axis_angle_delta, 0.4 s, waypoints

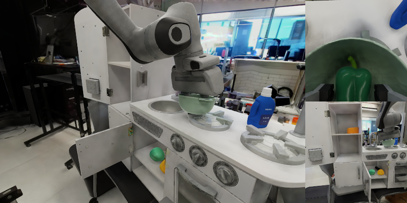R 711 -122 330, 13 -24 -96, -46 -87 15, 49. Camera 245 -278 484, 77 55 -32, 59 -81 3

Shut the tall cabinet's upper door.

position: -0.7 1.3 5.4; rotation: 0.82 0.33 -0.47 0.5; gripper: 5.1
